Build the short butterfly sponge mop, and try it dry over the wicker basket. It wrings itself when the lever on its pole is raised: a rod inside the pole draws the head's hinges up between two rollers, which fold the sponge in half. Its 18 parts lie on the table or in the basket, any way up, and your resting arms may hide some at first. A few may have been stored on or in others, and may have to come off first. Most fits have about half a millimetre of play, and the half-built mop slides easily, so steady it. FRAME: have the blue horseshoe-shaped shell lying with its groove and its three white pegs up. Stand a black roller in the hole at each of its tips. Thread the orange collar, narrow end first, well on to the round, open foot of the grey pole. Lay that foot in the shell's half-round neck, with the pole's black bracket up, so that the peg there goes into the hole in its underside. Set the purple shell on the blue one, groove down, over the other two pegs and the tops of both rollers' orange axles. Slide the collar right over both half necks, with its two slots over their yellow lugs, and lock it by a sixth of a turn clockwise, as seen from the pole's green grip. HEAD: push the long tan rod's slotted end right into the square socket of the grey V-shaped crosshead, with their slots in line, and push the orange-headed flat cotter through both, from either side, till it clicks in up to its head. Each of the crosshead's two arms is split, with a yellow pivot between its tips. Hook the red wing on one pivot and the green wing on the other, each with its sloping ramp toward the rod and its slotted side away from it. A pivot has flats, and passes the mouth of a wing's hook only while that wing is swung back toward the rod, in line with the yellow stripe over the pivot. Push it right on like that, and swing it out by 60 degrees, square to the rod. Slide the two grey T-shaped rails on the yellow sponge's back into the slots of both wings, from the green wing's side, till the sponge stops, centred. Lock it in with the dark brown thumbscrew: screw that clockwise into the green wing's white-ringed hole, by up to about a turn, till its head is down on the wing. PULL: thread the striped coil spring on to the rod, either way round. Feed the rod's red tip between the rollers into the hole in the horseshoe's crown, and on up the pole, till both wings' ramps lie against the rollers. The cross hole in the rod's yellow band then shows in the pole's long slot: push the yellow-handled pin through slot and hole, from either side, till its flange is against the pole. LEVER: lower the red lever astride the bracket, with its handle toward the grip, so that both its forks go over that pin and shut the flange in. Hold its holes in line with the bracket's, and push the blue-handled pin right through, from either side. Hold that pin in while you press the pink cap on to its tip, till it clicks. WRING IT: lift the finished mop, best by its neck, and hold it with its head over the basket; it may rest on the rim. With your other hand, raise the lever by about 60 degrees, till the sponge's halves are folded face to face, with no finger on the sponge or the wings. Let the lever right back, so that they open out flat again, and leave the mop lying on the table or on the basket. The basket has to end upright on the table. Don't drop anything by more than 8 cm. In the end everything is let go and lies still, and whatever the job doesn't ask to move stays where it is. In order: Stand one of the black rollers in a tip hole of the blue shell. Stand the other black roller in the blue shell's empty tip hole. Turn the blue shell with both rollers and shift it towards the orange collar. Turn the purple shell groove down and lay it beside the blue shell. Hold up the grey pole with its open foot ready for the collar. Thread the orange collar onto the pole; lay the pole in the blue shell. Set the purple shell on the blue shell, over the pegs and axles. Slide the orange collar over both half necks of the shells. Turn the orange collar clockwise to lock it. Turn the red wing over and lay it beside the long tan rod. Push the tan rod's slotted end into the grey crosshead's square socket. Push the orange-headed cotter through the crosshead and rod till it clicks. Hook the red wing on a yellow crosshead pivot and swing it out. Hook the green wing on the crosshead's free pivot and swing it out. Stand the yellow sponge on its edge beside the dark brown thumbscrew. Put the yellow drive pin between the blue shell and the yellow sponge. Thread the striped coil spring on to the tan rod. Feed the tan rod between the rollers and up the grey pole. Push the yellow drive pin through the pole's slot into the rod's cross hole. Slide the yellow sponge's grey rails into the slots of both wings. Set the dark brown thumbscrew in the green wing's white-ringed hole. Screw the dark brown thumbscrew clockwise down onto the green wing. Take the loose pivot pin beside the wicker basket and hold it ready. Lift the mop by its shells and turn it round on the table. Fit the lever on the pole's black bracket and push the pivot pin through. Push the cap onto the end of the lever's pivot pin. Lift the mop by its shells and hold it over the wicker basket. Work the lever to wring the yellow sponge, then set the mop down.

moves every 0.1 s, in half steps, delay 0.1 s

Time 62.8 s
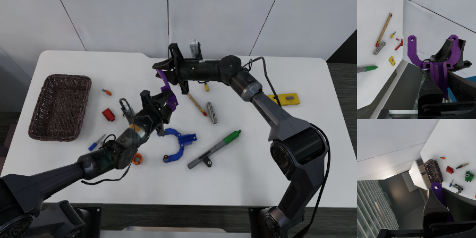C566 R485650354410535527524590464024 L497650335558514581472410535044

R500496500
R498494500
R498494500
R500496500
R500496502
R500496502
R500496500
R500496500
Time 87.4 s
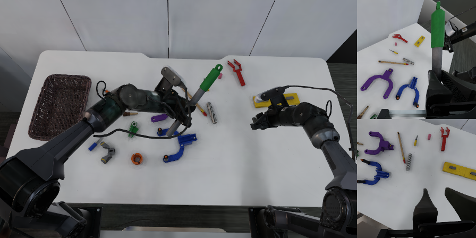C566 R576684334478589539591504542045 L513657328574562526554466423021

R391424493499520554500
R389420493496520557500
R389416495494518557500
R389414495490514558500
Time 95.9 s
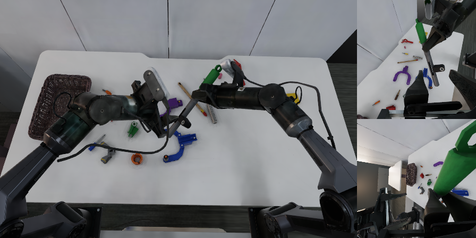C566 R516654335425555535562578509022 L496644319563568538545507411067

L442498459564532556500
L442498461564534556500
L443500463565536553500
L445502464565538553500
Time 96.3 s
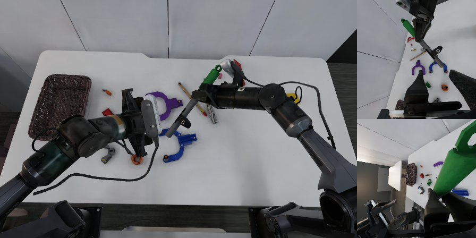C566 R516654335425555535562578509022 L483645310548570553515553417067

L450536467556542558500
L455568470549542564500
L467602475532540566500
L474620480517538566500
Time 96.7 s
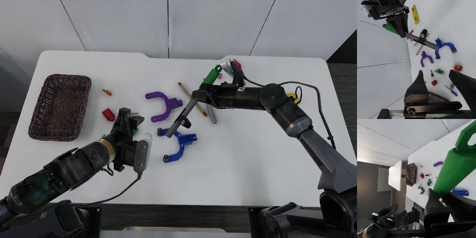C566 R516654335425555535562578509022 L473656304536570562474571434067

L484628486502532565500
L491638488495530567500
L491640490488528567500
L489646488484526568500
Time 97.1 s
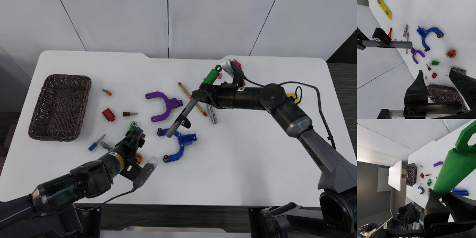C566 R516654335425555535562578509022 L470674302520580557445557440067

L489644488484524568500
L489644488484524568500
L489644488484524568500
L489644488484524566500
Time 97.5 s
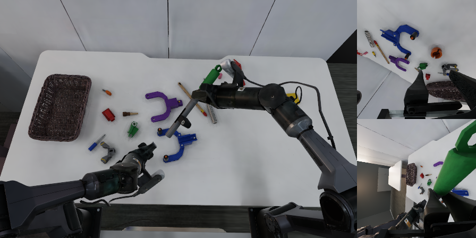C566 R516654335425555535562578509022 L466698300492588548421523444067

L494596493489518544500
L504546499495510520500
L511514501499506504500
L513506501
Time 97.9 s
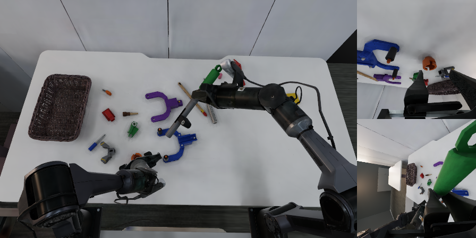C566 R516654335425555535562578509022 L463712299475587543414500449067

L510506499
L510506499
L508504500
L506502500
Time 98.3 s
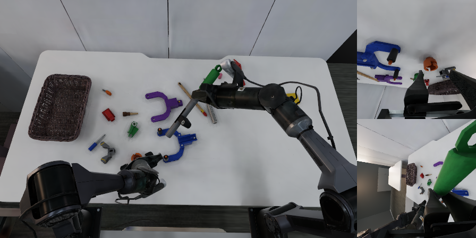C566 R516654335425555535562578509022 L465712299475587543413500451067

hold
hold
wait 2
L493518512
L488534519
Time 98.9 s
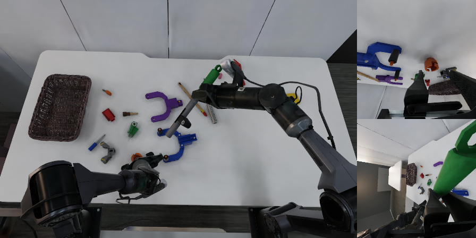C566 R516654335425555535562578509022 L465713299476587544413500451067

L487538522
L482536519
L481530515
L480526511
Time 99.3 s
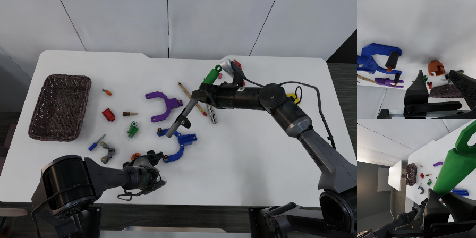C566 R516654335425555535562578509022 L465718303477587544412501452067

L483520506
L483518504
L483516504
L483518504
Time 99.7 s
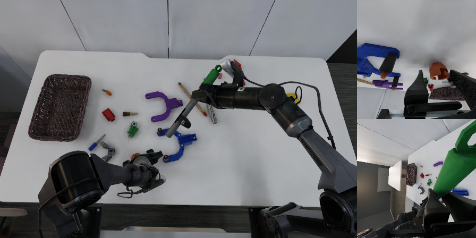C566 R516654335425555535562578509022 L464722305477587544412501452067

L483518504
L483516504
L484512502
L485506498
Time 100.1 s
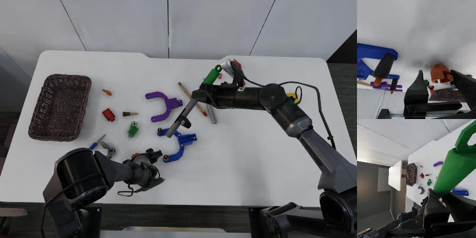C566 R516654335425555535562578509022 L464724306477587544412501452067

L487504497
L486504495
L486502495
L486502495
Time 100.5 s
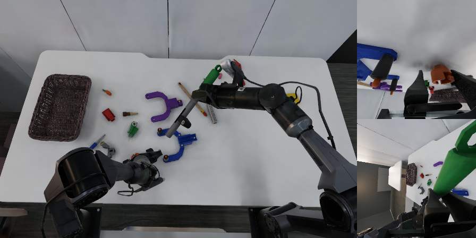C566 R516654335425555535562578509022 L463724306477587544412501452067

L489502497
L494500500
hold
hold
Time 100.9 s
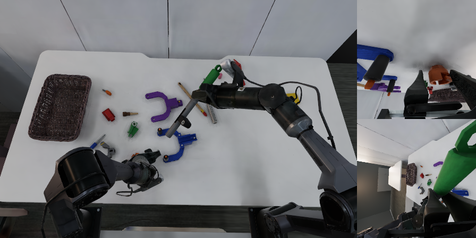C566 R516654335425555535562578509022 L462724305476587544412500452067

hold
L500500500502500500460
L498500500502500500460
L500500500502500500460
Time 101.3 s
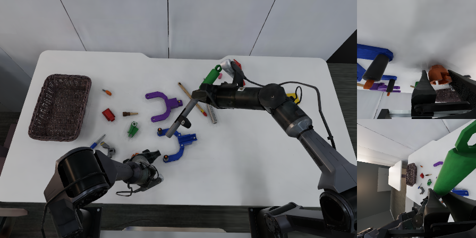C566 R516654335425555535562578509022 L462724305476587544413500451047

L500500500500502500460
L500500500500502500460
L500500500500502500460
hold
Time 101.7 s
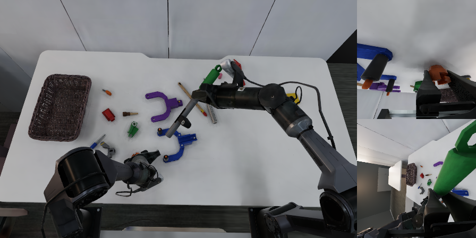C566 R516654335425555535562578509022 L461724306476587544413500452042

hold
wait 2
L500484500
L500470500
L502458500
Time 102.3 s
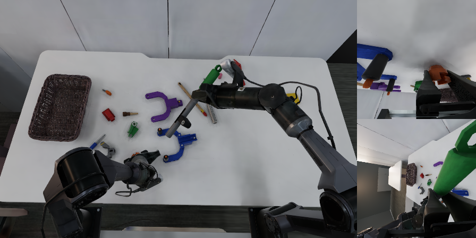C566 R516654335425555535562578509022 L462724306477587544412501452042

L498452499
L496464501
L499478502
L501488504
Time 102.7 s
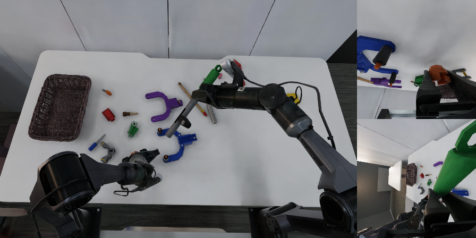C566 R516654335425555535562578509022 L461718305477587544412500453042

L503490503
L503490505
L503490505
L503492505
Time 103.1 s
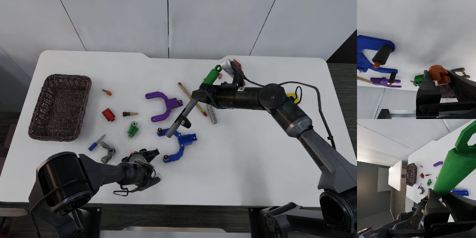C566 R516654335425555535562578509022 L461718305476587544412500452042

L503496503
hold
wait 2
R530536505484512502490
R558570510468524502490
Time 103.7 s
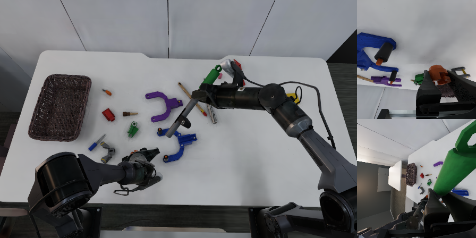C566 R517654335425555535562578508022 L461717306476587544412500452042

R580598513453536504490
R584610513445540504490
R584616512442542507490
R583616510442542509490
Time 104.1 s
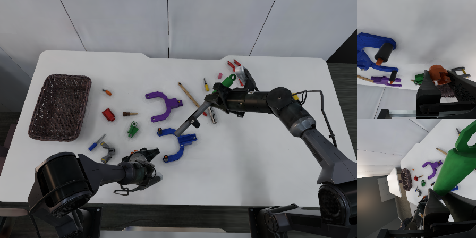C566 R529667338431562537559578479022 L461717306476587544412500452042

R583616508442544509490
R580614506441544511490
R580614506441546513490
R582612504442546515490
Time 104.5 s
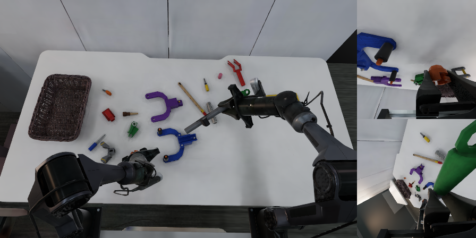C566 R543684340437570533546568443022 L461717306476587544412500452042

R582612504442548517490
R581612502442550517490
R551576499460534512490
R522538498479518507490
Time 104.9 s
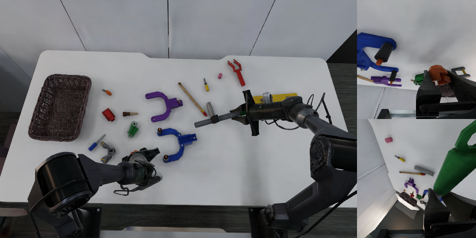C566 R557701341440575528522549416022 L461717306476587544412500452042

R504512499493504504490
R497506497
R495506497
R495508495
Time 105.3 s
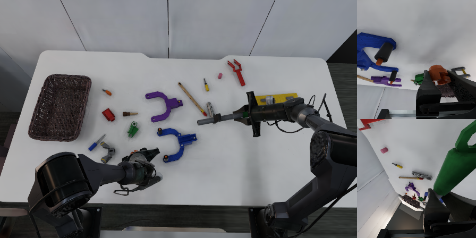C566 R559703341440575528517546413022 L461717306476587544412500452042

R497506497
R497504497
hold
hold
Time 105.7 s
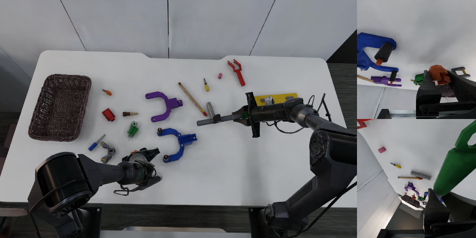C566 R558704341440575527517545412022 L461717306476587544412500452042

hold
L524492512499486473490
L547486523501470446490
L571482533499460426490
L582480537497456416490
L587476540493456415490
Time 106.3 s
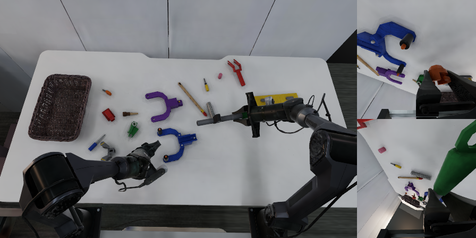C566 R558704341439575527517545412022 L468715309494590542423523440042

L587472542490456414490
L590470543486458415490
L594466544482458414490
L594466546478462415490
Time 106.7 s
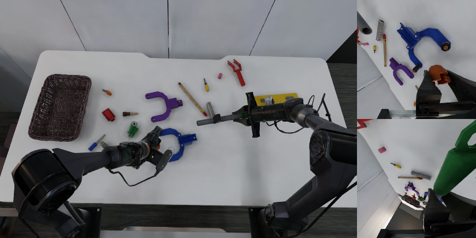C566 R558704341439575527517545412022 L482712315524588540456547423042

L568478530480474439490
L567480528476478440490
L574478532469480436490
L591470541464476423490
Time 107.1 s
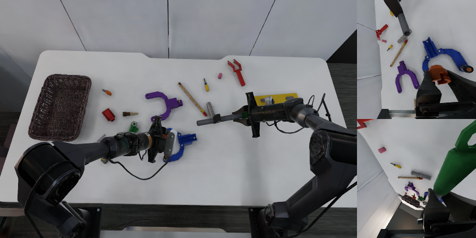C566 R558704341439575527517545412022 L494708322549579538489548413042

L596466545456478418490
L600464542456484418490
L587472533466490439490
L576480522477496460490
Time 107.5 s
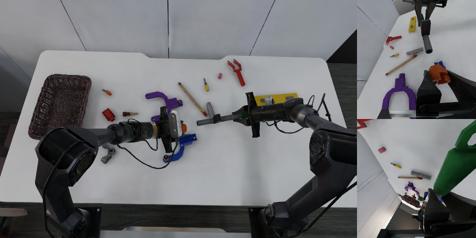C566 R558704341439575527517545412022 L509704329574561530516527405042

L547488513488498478490
L528492503493498487490
L514494498496498493490
L510496498496500493490
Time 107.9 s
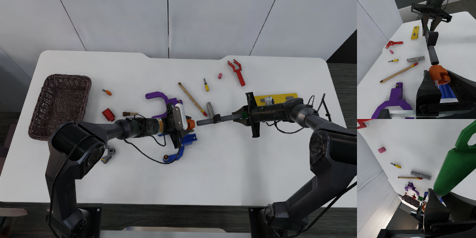C566 R558704341439575527517545412022 L516703332579554528521520404042

L508496498497500495490
L506496499497500495490
L506496499
L504498499
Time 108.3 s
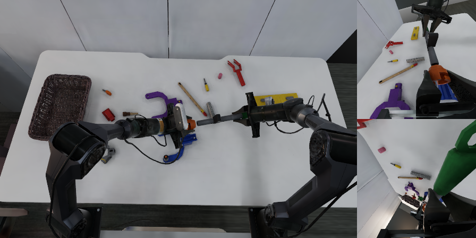C566 R558704341439575527517545412022 L517702332580553528521519404042

hold
hold
hold
hold
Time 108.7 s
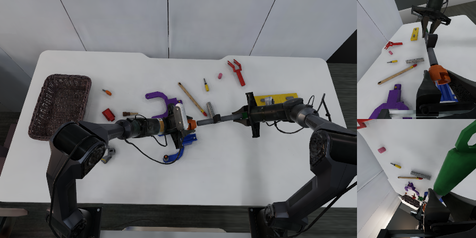C566 R558704341439575527517545412022 L517702331580553528521518404042

L505502503
L507504504502500501490
L509504504
L511504501
L509504502
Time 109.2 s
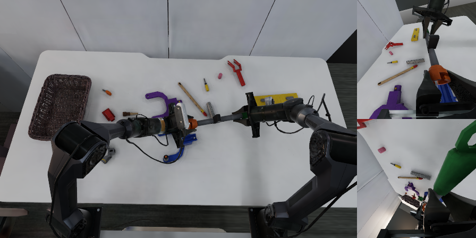C566 R558704341439575527517545412022 L519702332581552528522518404042

L508504500
L511504501
L513502501
L509502502
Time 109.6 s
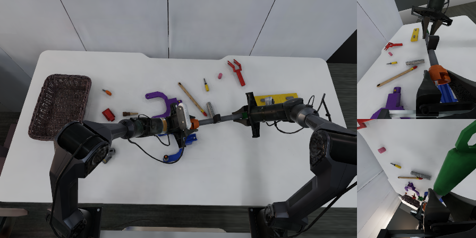C566 R558704341439575527517545412022 L520703332581552528521518404042

L504502501
hold
hold
hold
hold
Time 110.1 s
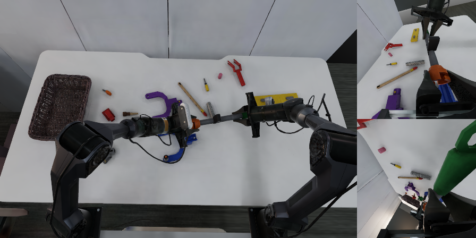C566 R558704341439575527517545412022 L521703333580552528521519404042

hold
hold
hold
L511500503
L524500506
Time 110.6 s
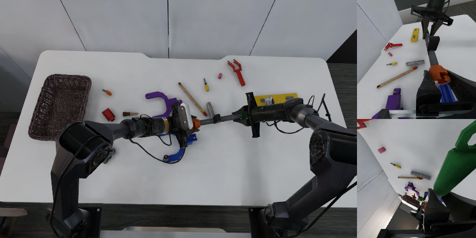C566 R558704341439575527517545412022 L521703333580553528521519404042

L535500508
L537502507
L524502506
L520500505
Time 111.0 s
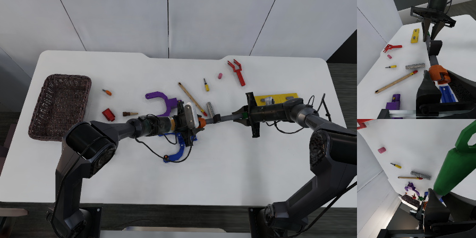C566 R558704341439575527517545412022 L527703334580553528521519404042

L520500505
L522500505500500498490
L516502504
L513502503
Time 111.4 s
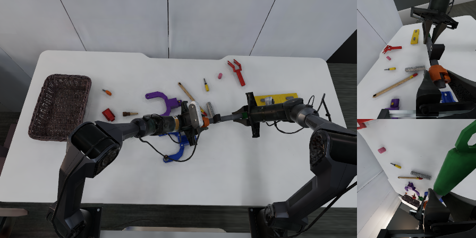C566 R558704341439575527516545412022 L530703335580553528521519404042

L513502503
L516500504
L516500506
L514502505
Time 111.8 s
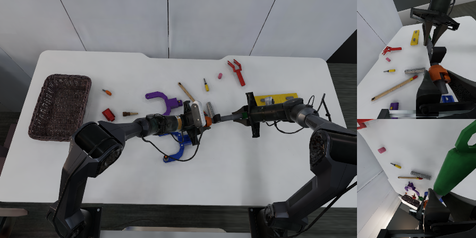C566 R558704341439575527516545412022 L532703335580552528522519404042

L507500502
hold
hold
hold
